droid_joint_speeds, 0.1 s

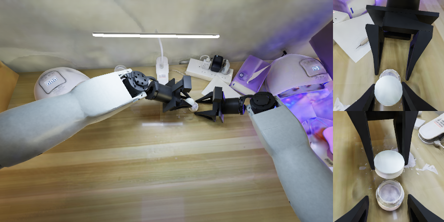R joints -8 -32 15 74 -7 7 70, 545 -215 17, 17 88 -45, 98 -19 1, 48. L joints 46 21 -78 -71 30 10 38, 553 -172 52, -1 -83 -56, -100 2 -1, 32. Camera 309 -84 559, 38 -1 -92, -3 -100 1

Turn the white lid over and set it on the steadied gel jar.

[-0.01, 0.01, 0.01, -0.02, 0.01, 0.00, 0.00, 0.47, 0.00, -0.06, -0.01, 0.05, 0.00, -0.01, 0.00, 0.73]
